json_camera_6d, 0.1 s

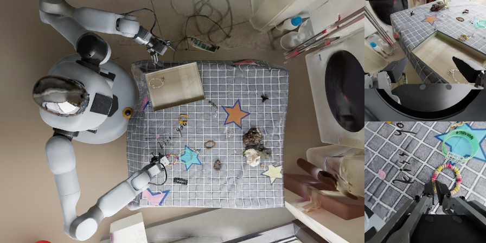R -87 195 1967, 40 -31 86, 55 83 4, 10. L -58 -316 1820, 65 44 62, -55 83 -1, 98. Camera 1979, 5 1 -100
{"right": {"position": [-0.087, 0.195, 1.967], "rotation": [0.731, -0.463, -0.502, 0.553, 0.832, 0.039], "gripper": 0.010}, "left": {"position": [-0.058, -0.316, 1.820], "rotation": [0.524, 0.339, -0.782, -0.555, 0.832, -0.011], "gripper": 0.098}}

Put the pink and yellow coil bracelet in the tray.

{"right": {"position": [-0.086, 0.195, 1.963], "rotation": [0.732, -0.462, -0.502, 0.553, 0.832, 0.040], "gripper": 0.000}, "left": {"position": [-0.058, -0.316, 1.820], "rotation": [0.524, 0.339, -0.782, -0.555, 0.832, -0.011], "gripper": 0.098}}
